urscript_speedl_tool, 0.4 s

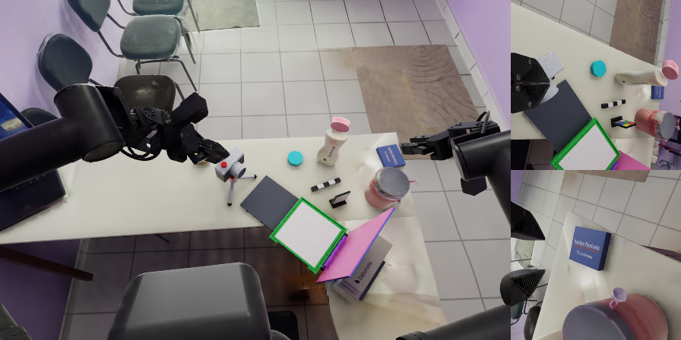R 455 780 475, -23 83 51, -90 2 -44, 35. L -85 701 394, 62 77 15, 24 0 -97, 0. Camera 919, 0 89 45, 100 0 0

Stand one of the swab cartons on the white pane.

speedl(in_tool([0.063, -0.021, 0.050, 0.18, 0.50, 0.45]), a=5) # right
rq_move(166) # right
speedl(in_tool([0.000, 0.000, 0.000, 0.00, 0.00, 0.00]), a=5) # left
rq_move(255) # left
